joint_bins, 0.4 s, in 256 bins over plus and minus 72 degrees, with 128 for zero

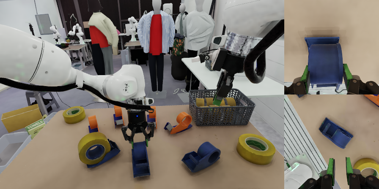R joints 9 -32 2 -133 12 105 -58, 387 -289 292, 4 20 -98, 92 -38 -4, 18. L joints -19 21 -22 -106 -5 114 -47, 411 -2 68, -28 -4 -96, 13 -99 0, 51. Camera -93 -56 569, 89 5 -45, 2 -100 -7

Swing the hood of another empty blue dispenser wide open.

148 137 126 134 138 130 85 57 130 126 128 131 123 122 125 32
